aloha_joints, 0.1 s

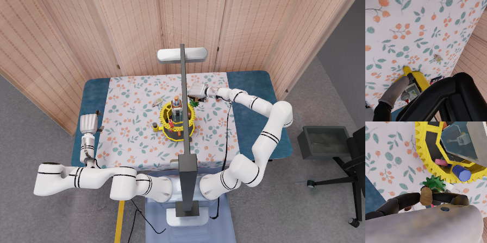R joints 60 -57 42 -84 -30 -15 -73, 490 -95 253, 0 0 -100, 45 89 0, 18, tips -7 99 116, -21 115 146, -26 82 95, -39 82 75, -57 86 66. L joints -9 -49 -14 -108 74 76 15, 381 438 260, 50 -44 -74, 85 10 51, 55, tips 19 87 125, 37 139 142, 39 81 90, 54 82 79, 65 87 60. Camera -183 14 1245, 48 -2 -88, -6 -100 -2
[-0.158, -0.863, -0.253, -1.888, 1.289, 1.321, 0.257, 0.54, 0.019, 0.087, 0.125, 0.037, 0.139, 0.142, 0.039, 0.081, 0.090, 0.054, 0.082, 0.079, 0.065, 0.087, 0.060, 1.048, -0.998, 0.725, -1.463, -0.531, -0.260, -1.277, 0.17, -0.007, 0.099, 0.116, -0.021, 0.115, 0.146, -0.026, 0.082, 0.095, -0.039, 0.082, 0.075, -0.057, 0.086, 0.066]

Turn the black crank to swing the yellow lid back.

[-0.158, -0.863, -0.253, -1.888, 1.289, 1.321, 0.257, 0.58, 0.019, 0.087, 0.124, 0.037, 0.138, 0.142, 0.039, 0.081, 0.090, 0.054, 0.082, 0.079, 0.065, 0.087, 0.060, 1.006, -1.019, 0.781, -1.395, -0.526, -0.340, -1.325, 0.08, -0.007, 0.099, 0.116, -0.021, 0.115, 0.146, -0.026, 0.082, 0.095, -0.039, 0.082, 0.075, -0.057, 0.086, 0.066]
